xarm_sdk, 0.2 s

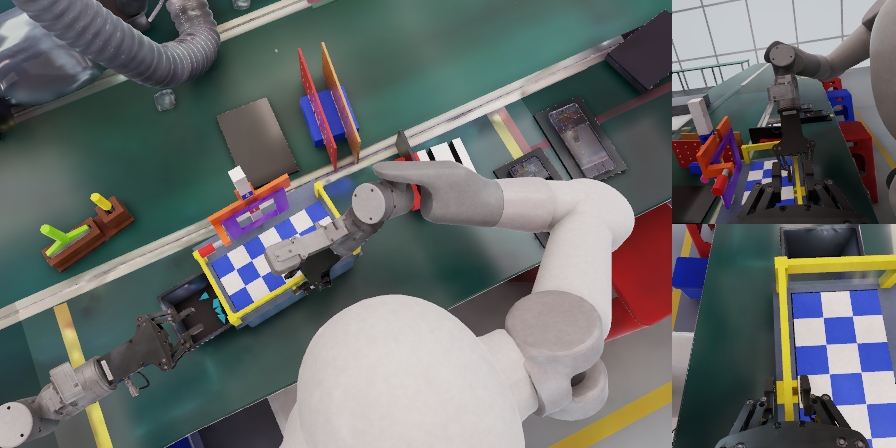R 274 34 125, -7 65 -76, 99 11 1, 24. L 256 206 265, 12 -99 2, -99 -12 -9, 20. Camera 90 43 1037, 26 -12 -96, -42 -91 0
right.set_servo_cartesian([274.4, 34.5, 124.9, 179.3, -40.4, 96.9])
right.set_gripper_position(285)
left.set_servo_cartesian([255.7, 205.8, 265.3, -75.1, -84.7, 171.9])
left.set_gripper_position(246)

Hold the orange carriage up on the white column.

right.set_servo_cartesian([276.7, 27.3, 156.4, 179.4, -40.6, 96.7])
right.set_gripper_position(293)
left.set_servo_cartesian([255.9, 206.0, 265.1, -75.6, -84.6, 172.4])
left.set_gripper_position(259)
